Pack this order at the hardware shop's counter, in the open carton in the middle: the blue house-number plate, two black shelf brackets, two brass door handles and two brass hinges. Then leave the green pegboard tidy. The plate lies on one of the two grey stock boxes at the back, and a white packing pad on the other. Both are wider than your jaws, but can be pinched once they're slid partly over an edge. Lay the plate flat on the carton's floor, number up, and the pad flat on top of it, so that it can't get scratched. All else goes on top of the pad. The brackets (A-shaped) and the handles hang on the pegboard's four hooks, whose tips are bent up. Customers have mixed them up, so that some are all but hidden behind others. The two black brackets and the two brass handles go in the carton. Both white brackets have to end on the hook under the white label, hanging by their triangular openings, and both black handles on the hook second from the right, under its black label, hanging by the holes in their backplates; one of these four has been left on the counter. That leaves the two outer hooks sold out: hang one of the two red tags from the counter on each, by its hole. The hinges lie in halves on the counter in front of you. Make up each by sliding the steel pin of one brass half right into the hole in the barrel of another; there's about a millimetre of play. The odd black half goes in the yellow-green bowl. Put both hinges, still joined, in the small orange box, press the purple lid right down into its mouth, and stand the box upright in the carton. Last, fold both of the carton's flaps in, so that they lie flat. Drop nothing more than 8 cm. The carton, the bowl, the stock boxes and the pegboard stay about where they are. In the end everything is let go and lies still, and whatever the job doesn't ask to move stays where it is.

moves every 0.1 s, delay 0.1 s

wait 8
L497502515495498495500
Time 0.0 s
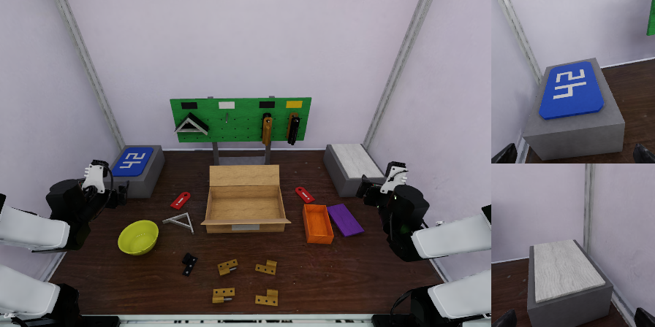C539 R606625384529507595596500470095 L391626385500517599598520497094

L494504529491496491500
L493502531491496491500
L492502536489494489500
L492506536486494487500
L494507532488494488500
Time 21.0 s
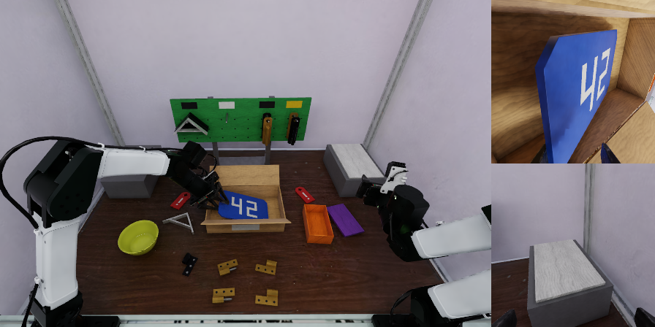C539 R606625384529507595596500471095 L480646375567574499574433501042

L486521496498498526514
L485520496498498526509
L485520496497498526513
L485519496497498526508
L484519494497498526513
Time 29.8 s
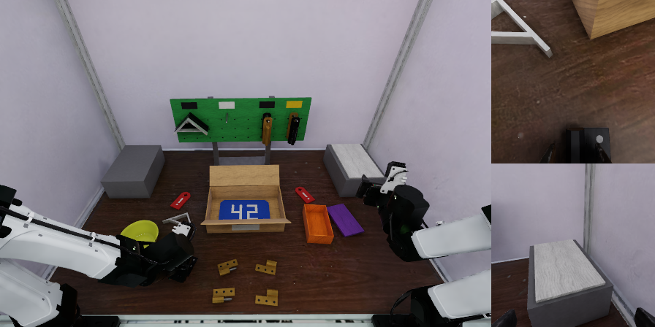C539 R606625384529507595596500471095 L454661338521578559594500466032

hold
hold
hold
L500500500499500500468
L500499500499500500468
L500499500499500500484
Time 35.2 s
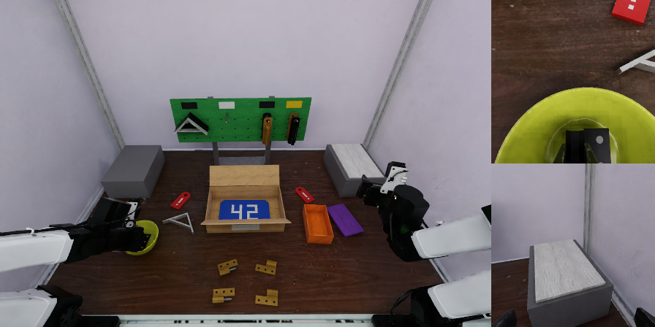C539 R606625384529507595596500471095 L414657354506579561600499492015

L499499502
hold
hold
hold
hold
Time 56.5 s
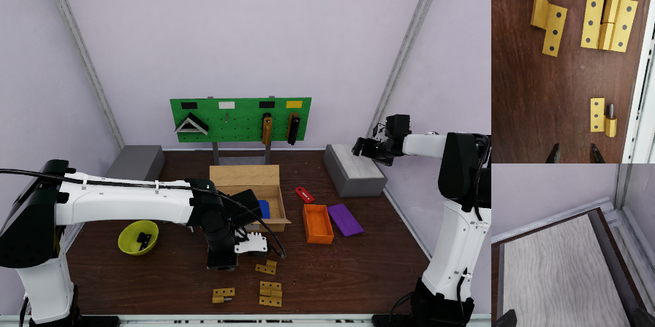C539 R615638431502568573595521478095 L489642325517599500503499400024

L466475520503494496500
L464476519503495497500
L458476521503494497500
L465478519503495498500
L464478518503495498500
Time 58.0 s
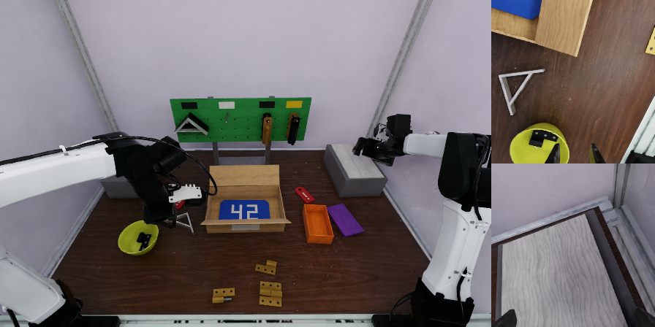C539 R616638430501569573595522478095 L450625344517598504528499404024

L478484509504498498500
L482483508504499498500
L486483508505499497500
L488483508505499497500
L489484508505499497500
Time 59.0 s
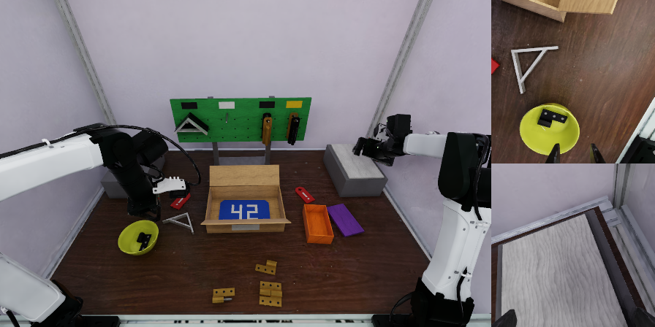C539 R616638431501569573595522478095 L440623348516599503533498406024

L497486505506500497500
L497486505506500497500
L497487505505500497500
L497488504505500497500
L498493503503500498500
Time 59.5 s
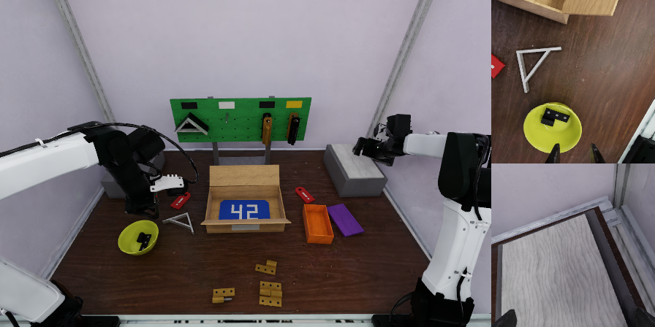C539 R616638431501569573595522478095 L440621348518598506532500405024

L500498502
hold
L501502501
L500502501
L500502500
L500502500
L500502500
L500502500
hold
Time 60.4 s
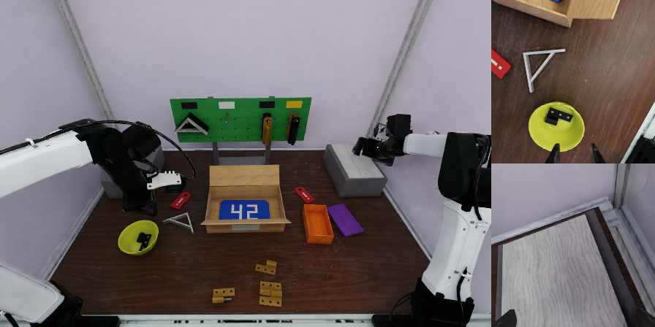C539 R616638431501568573595522478095 L439619349519598508532501405024

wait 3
R500505501
R500510501
R500515501
R500519499
R499517497
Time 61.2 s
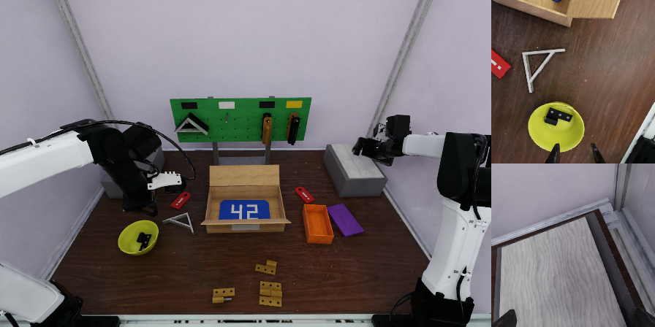C539 R616638432501567574595522478095 L439619349519598508532501405024

R499515495
R491515489
R483515484497500500500
R477515479496500500500
R472508478
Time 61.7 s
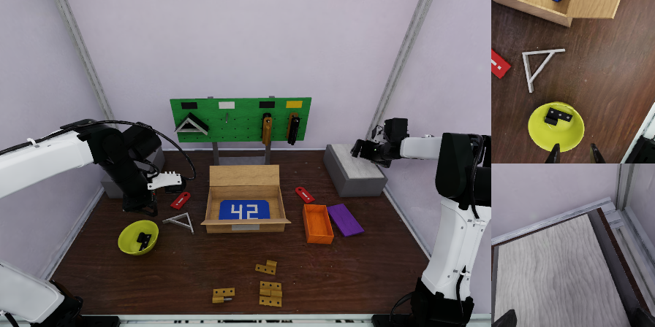C539 R615641432502566575595522479095 L439619349519598508532501405024

R470505474496501501500
R469505472496501502500
R470505472496501502500
R472504473496501502500
R481504478496502502500
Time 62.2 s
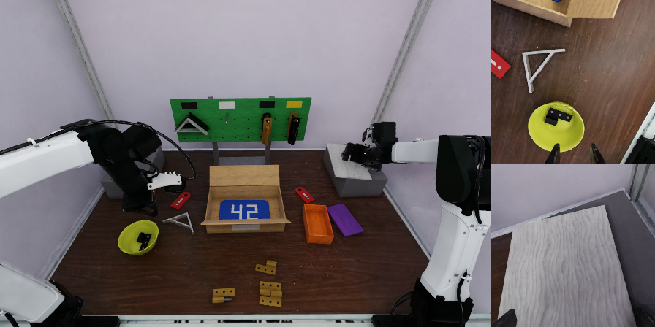C539 R604641428501566575596521480095 L439619349519598508532501405024

R489504482497502501500
R498487477499504504500
R502470469500506507500
R499465457503509511489
R496464451506511515489
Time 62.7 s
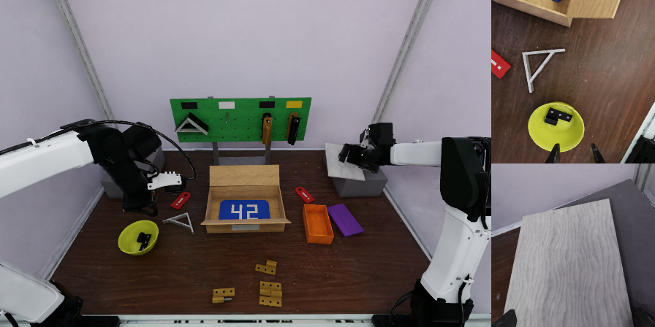C539 R600638423501566575594525478093 L439619349519598508532501405024

R494479455505510514493
R493490462506511516494
R490495467508512518494
R488500468509514520492
R488497472512515521500
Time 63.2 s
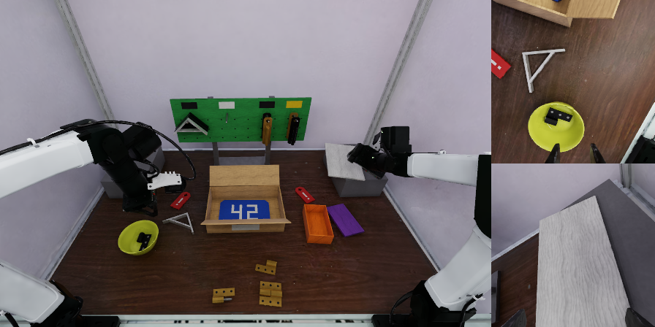C539 R597630409499560580585542469079 L439619349519598508532501405024

R490495481514517521494
R492498485515518521500
R493501487515519521495
R494502488515519521500
R495501491516519521495
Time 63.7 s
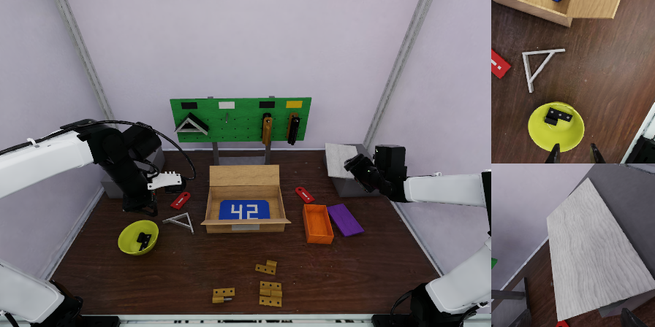C539 R590633402499550587567564463071 L439619349519598508532501405024

R496501493517520522500
R496505494516520522495
R497512493514520522500
R498514492514520522495
R499512491514521522500
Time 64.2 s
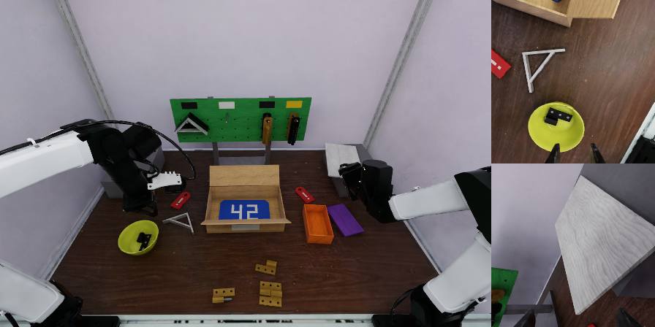C539 R584635402505536593542584465065 L439619349519598508532501405024

R500511491515521522495
R500510491515521522500
R502510491515521522500
R503510491514521522500
R507505491511517517500
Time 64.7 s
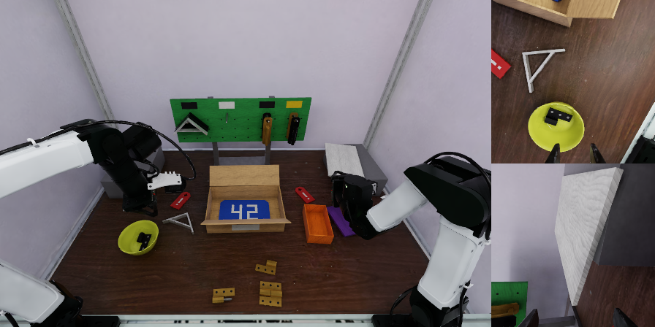C539 R578641402514526596514595472060 L439619349519598508532501405024

R512500497508513511500
R514495502506510507500
R513497505504508504500
R512500507502506502500
R513502507501506501500
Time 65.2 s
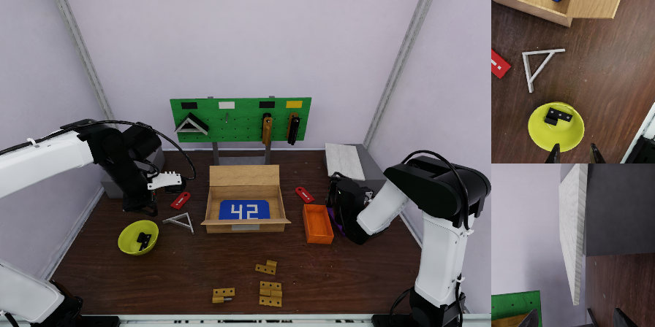C539 R578641403520519596500598480060 L439619349519598508532501405024

R513503506500505501500
R511503506500505501500
R510503503500504501500
R509504501499504500500
R509504498499503499500
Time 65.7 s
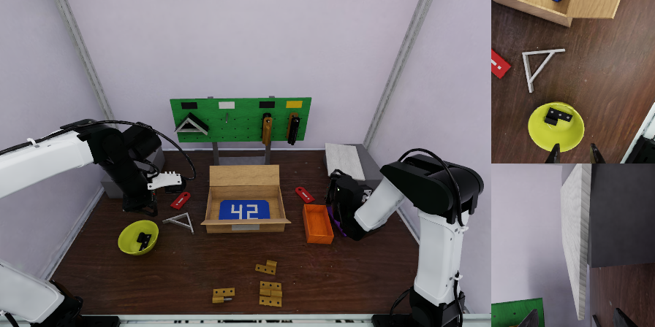C539 R579641406522518596497598482060 L439619349519598508532501405024

R509504498499503499500
R509504498499503499500
R509504498498503499500
R508504498498503499500
R506503497
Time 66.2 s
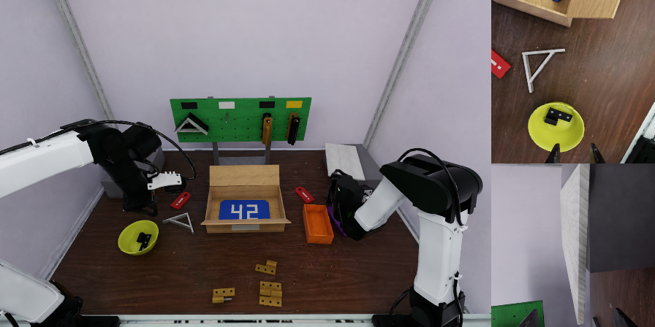C539 R580641406523518596497598482060 L439619349519598508532501405024

R504503497
R502503497
R502503498
R501503498
R500502498
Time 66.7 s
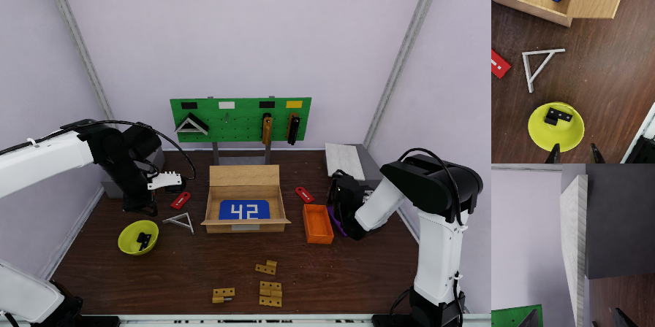C539 R581641406525518595497598482060 L439619349519598508532501405024

R500501498
hold
hold
hold
hold
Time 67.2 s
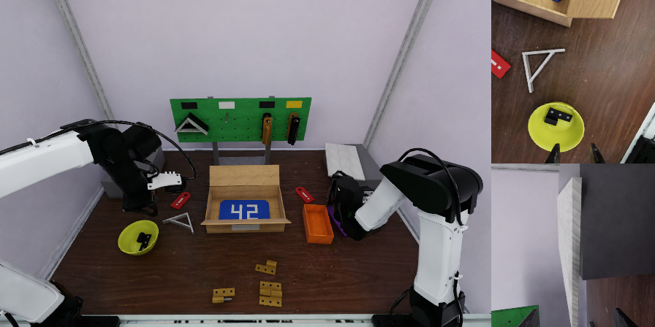C539 R581642405525520595498598480060 L439619349519598508532501405024

R500498500
R500497500
R500497500
R500497500
R501498506501497501500
R503500512501494501500
R503500517501494500494
R501500521501493500494
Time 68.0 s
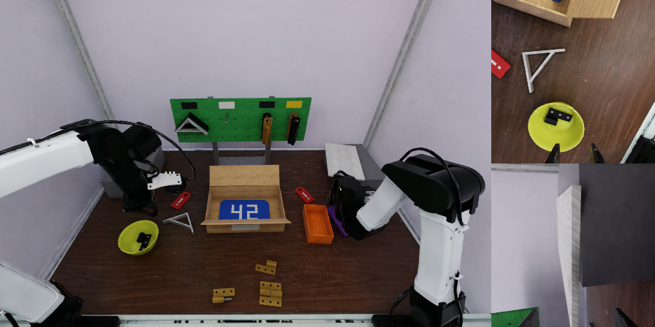C539 R582642406525520595497598480060 L439619349519598508532501405024

R495498523501494500490
R493498524501494499493
R493498518499495498486
R493497512498496498490
R494495509498497498485
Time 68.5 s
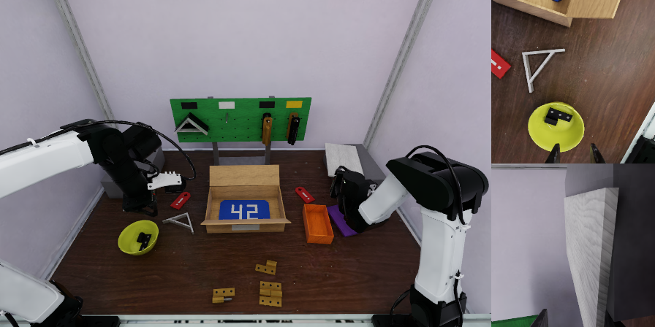C539 R584639411522518596496598482042 L439619349519598508532501405024

R494487508499497498490
R494478509501497499484
R494473509502497499490
R494478509502497499494
R494485509502497499500
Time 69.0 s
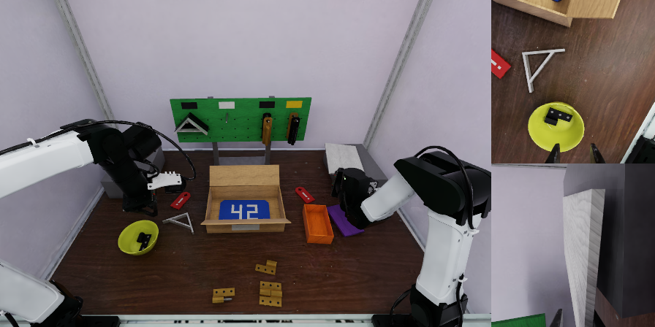C539 R584638411522521595497598479022 L439619349519598508532501405024

R494489509502497499500
R495490509503497499500
R495489509503497499500
R495488509504497499500
R496489508503498499500
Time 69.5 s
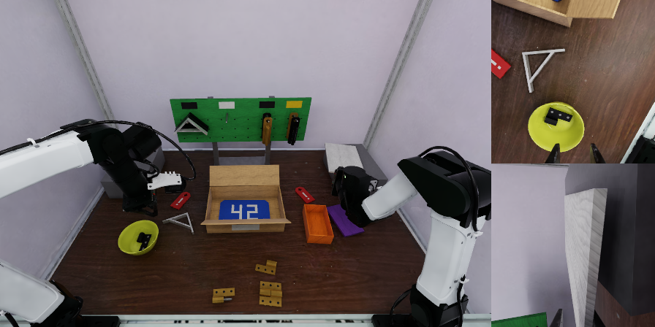C539 R584637411521522595498597478021 L439619349519598508532501405024

R497492506
R498496503
hold
hold
hold
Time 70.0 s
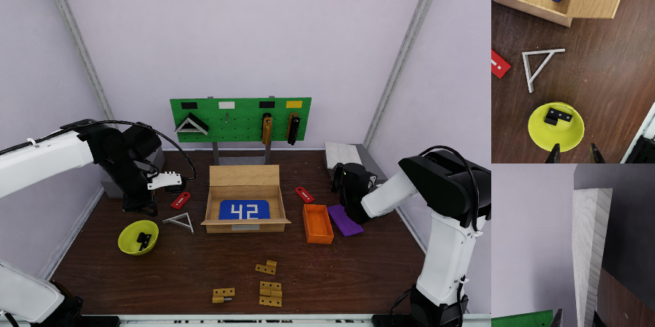C539 R583634413519520596499598480021 L439619349519598508532501405024

R500500500501500501479
R500500500501500501479
R500501500500500501490
R501500500500500501495
R500500499500500501495
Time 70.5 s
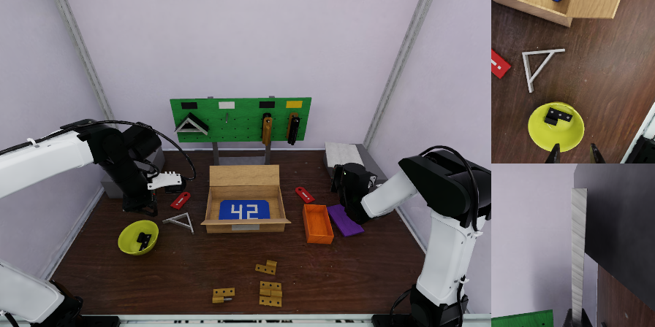C539 R583634413519520596499598480006 L439619349519598508532501405024

R501500500500500501495
R501501499
R500500499
R500500499
hold
R499480490500499500495
R499460480500497500495
R496448462500490499495
R493445447500483499495
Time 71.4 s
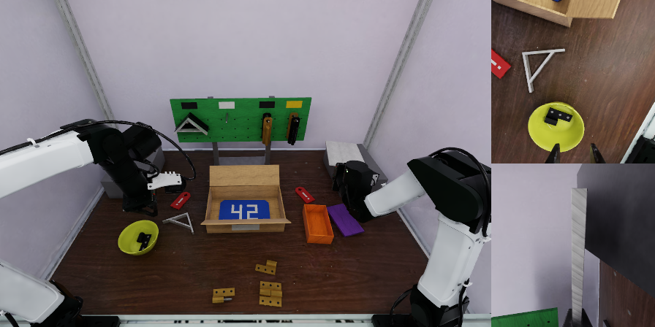C539 R583628411518519597498598481006 L439619349519598508532501405024

R490460439497477497495
R487477439492474494495
R484488442490472493495
R480494443488470492495
R476502448488470492495
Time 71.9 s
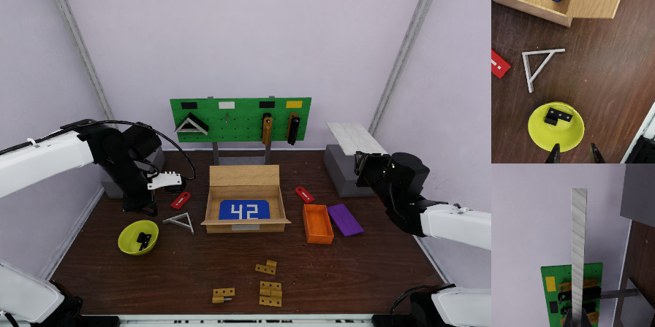C539 R581601389494510599499599490006 L439619349519598508532501405024

R473510452487470491495
R476519468487476492495
R474519472488475493495
R472511473491474494495
R468502472495471495495
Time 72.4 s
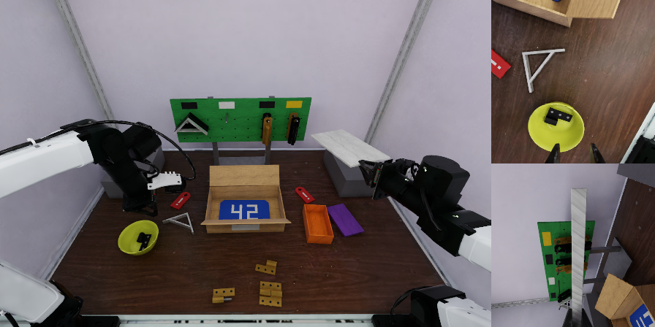C539 R575600373467520592509598481006 L439619349519598508532501405024

R465492471499470496495
R462491474501469497495
R461495477500468497495
R460500481500468497495
R459503485500468497495
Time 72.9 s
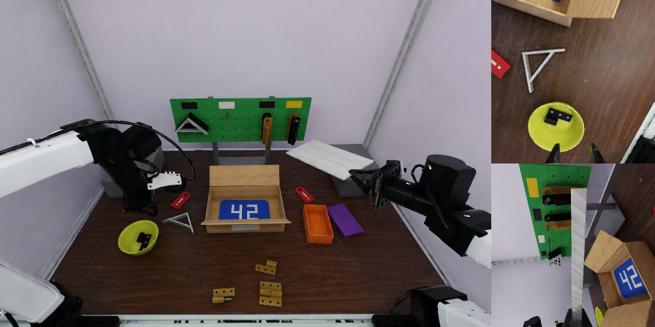C539 R564600363440525576517597482006 L439619349519598508532501405024

R457508490501468497495
R455512492501468498495
R453513497503468499495
R453510501506469500495
R462501503509476501495
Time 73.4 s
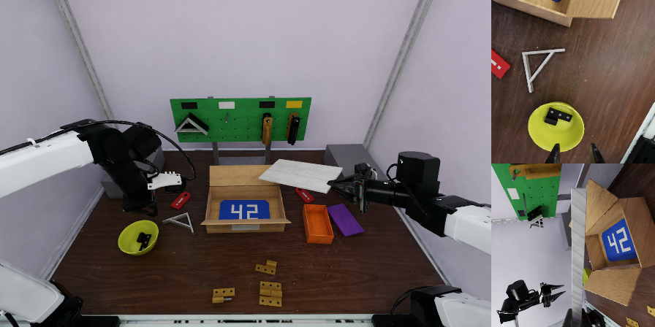C539 R552609360421532552524595478006 L439619349519598508532501405024

R464503506510478501495
R464504508510478502495
R462509511509477502495
R461515513507478502495
R462517512507478502495
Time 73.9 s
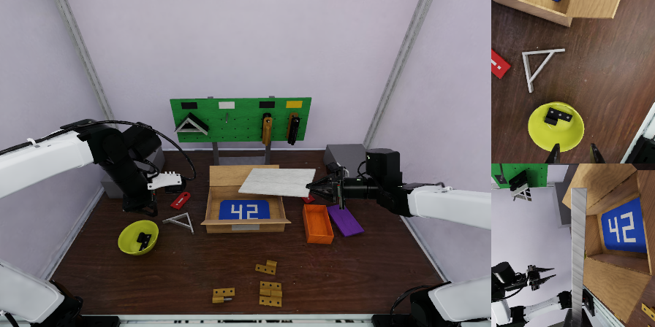C539 R539618364410533530530594485006 L439619349519598508532501405024

R463514511507479503495
R470508508508482503495
R474506504507484503495
R477505502506485503495
R478505502505486503495
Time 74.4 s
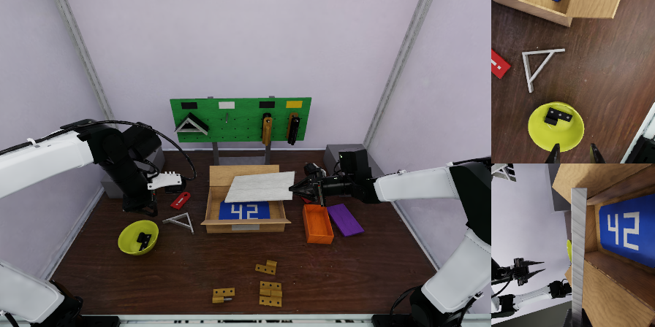C539 R529626370407533515532594491006 L439619349519598508532501405024

R480507501504487502495
R483507498503488502495
R485506497502489502495
R487506496501490502495
R487507495500490501495
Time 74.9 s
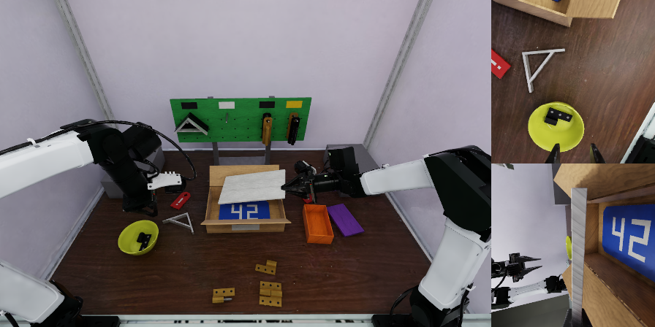C539 R525628373405531509531595497006 L439619349519598508532501405024

R487508494499491501495
R487508495499491501495
R490508493498492501495
R492507492498493501495
R494505492498494500495
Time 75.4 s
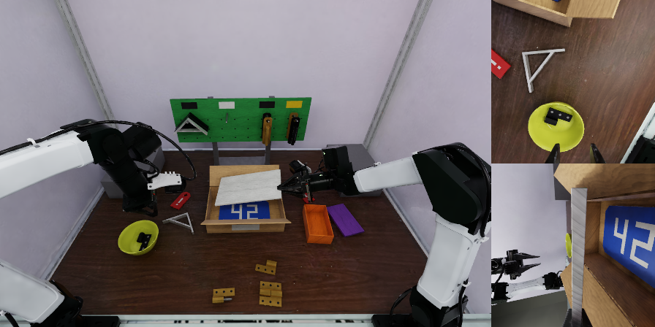C539 R522630374405530504530595500006 L439619349519598508532501405024

R494505491498495500495
R495505491498495500495
R495505491498495500495
R495504492498495500495
R496502494498496501495
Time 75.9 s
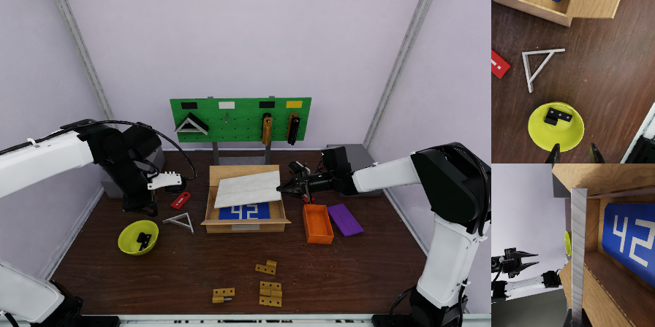C539 R521631373405531502531595500006 L439619349519598508532501405024

R498499497
R500498499
R500498500
hold
hold
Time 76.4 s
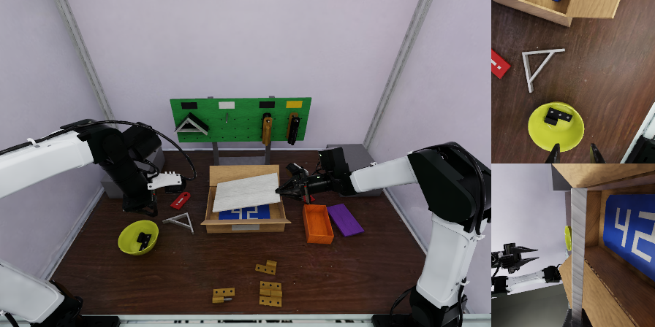C539 R521631372405530499530595500006 L439619349519598508532501405024

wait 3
R500515499499499492495
R499530496497497485495
R500530496497497485495
R495531498498498486495
R492527502499498488495
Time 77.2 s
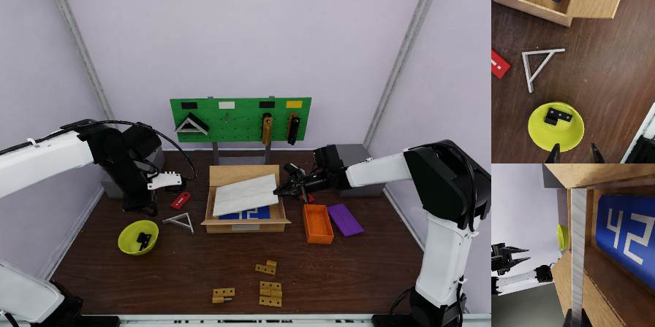C539 R519635372407537495537593501006 L439619349519598508532501405024

R487520507502499492495
R485515509503500496495
R489517503502501497507
R491518501
R497521499499502495514
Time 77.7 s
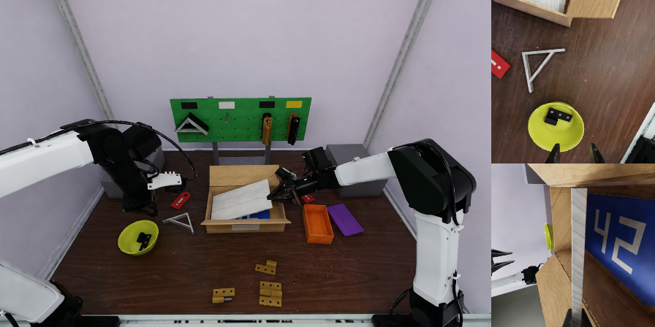C539 R515641373410542493542591503006 L439619349519598508532501405024

R503524497497503492500
R508526494496503486508
R511528492495503479500
R510525493496502477505
R508520495497502477505
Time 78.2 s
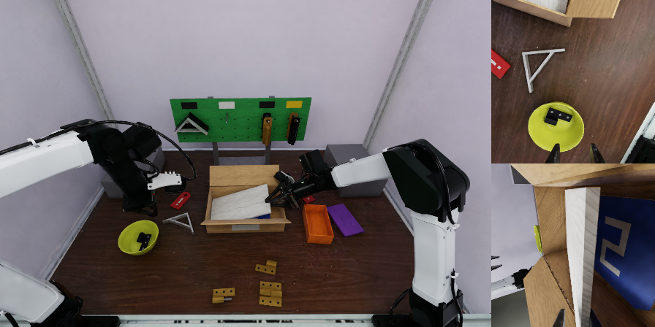C539 R515645373413549493549587502018 L439619349519598508532501405024

R508519495498502477509
R509520494497502477506
R509521493497502477509
R510521494497502477506
R510522494497502477510
